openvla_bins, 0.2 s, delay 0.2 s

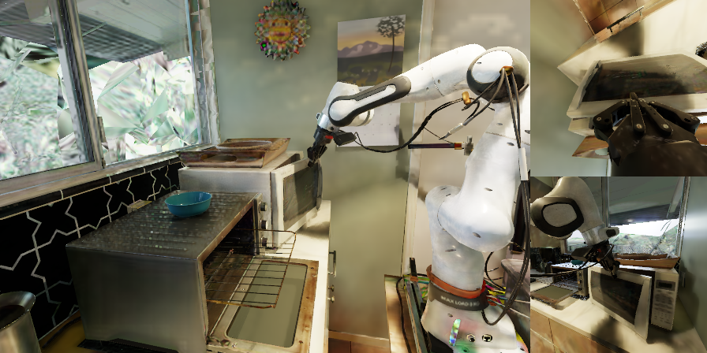R 192 -52 1135, -29 82 48, -63 21 -74, 0. Camera 499, -4 -97 -23

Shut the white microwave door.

118 127 134 130 131 131 0
